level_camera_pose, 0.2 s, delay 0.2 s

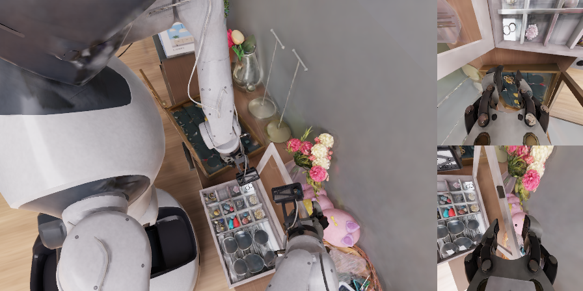R 229 742 238, 26 64 72, 90 -43 5, 51. L 67 895 460, 26 96 8, -91 28 -31, 23. Camera 978, 0 86 51, 100 0 0
R557685309526564572590457505051 L517724365526596508409528469023

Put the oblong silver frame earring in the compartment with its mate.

R557685309526564572590457505050 L511724396512599504411512457036
